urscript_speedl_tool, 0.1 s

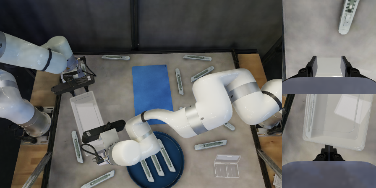R -178 922 153, -49 86 10, 79 40 46, 0. L -297 925 446, 10 95 -30, 93 1 37, 50. Camera 978, -1 90 43, 100 1 0

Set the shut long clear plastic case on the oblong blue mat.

speedl(in_tool([0.015, -0.009, -0.035, 0.00, 0.00, 0.00]), a=5) # right
rq_move(255) # right
speedl(in_tool([-0.020, -0.002, -0.037, 0.00, 0.00, 0.00]), a=5) # left
rq_move(112) # left
